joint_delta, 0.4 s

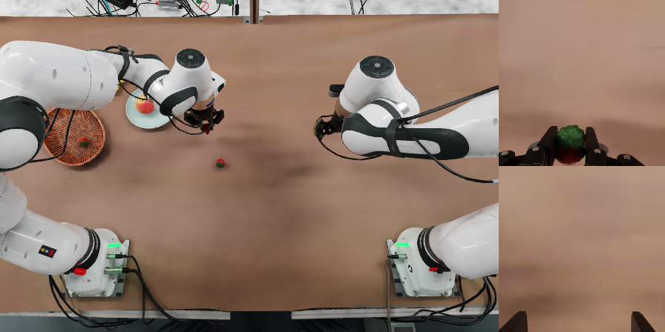R joints 26 -10 13 -148 4 140 37, 334 -250 152, 0 0 -100, 1 -100 0, 89. L joints -20 18 -20 -127 12 142 -56, 418 175 78, 0 2 -100, 9 -100 -2, 28. Camera -81 16 1024, 35 1 -94, 0 -100 -1

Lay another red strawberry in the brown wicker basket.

R500500500500500500500499 L568427504400446545579472
